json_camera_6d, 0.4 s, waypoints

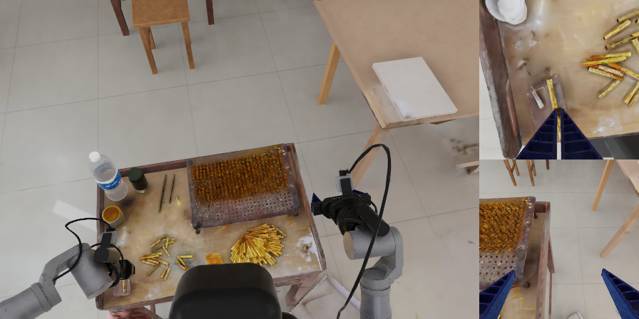R 277 99 1144, -15 -40 91, 98 -17 8, 103. L -362 347 1165, 0 26 96, 100 -8 2, 6. Camera 1248, -2 -48 -88
{"right": {"position": [0.277, 0.099, 1.144], "rotation": [-0.122, -0.902, -0.413, 0.982, -0.171, 0.083], "gripper": 0.103}, "left": {"position": [-0.362, 0.347, 1.165], "rotation": [-0.081, -0.962, 0.262, 0.997, -0.078, 0.020], "gripper": 0.006}}

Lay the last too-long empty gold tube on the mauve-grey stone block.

{"right": {"position": [0.277, 0.098, 1.144], "rotation": [-0.123, -0.903, -0.413, 0.982, -0.172, 0.084], "gripper": 0.103}, "left": {"position": [-0.384, 0.373, 1.174], "rotation": [-0.221, -0.942, 0.254, 0.975, -0.204, 0.093], "gripper": 0.001}}
